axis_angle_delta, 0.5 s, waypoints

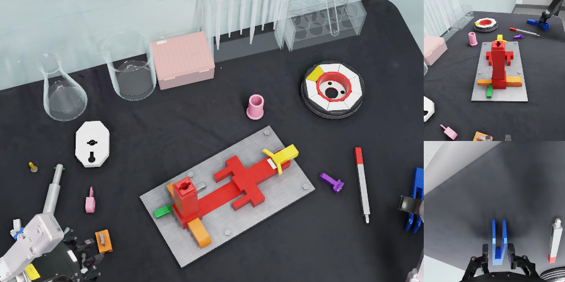R 376 -360 36, 35 -20 -92, 48 88 -1, 29. L 406 217 103, 32 -71 -62, -93 -38 -5, 21. Camera 93 86 1089, 42 -10 -90, -23 -97 0

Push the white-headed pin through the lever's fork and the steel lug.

right position: -0.4 0.3 1.7; rotation: 0.64 -0.76 -0.11 0.4; gripper: 2.9
left position: 0.0 0.0 0.0; gripper: 2.1
